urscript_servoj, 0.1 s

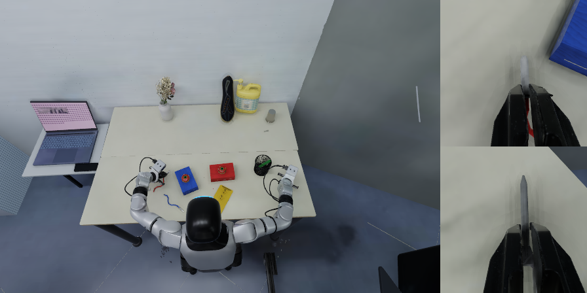R joints -31 -67 29 36 86 24 -17, 332 -442 40, 61 -43 -66, -53 -84 6, 5. L joints -63 64 -69 41 -57 15 -45, 381 241 46, 48 -43 -76, -67 -74 -1, 5. Camera -195 -49 1213, 54 -1 -84, -5 -100 -1
servoj([-0.5337, -1.1757, 0.4993, 0.6313, 1.5025, 0.4139, -0.3032]) # right
rq_move(241) # right
servoj([-1.0962, 1.1188, -1.1998, 0.7185, -0.9955, 0.2661, -0.7812]) # left
rq_move(240) # left

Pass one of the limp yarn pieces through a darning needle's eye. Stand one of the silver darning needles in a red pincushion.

servoj([-0.4109, -1.2436, 0.4622, 0.4028, 1.4958, 0.2895, -0.3892]) # right
rq_move(255) # right
servoj([-1.1855, 1.1708, -1.1905, 0.6077, -0.9747, 0.2777, -0.7944]) # left
rq_move(255) # left
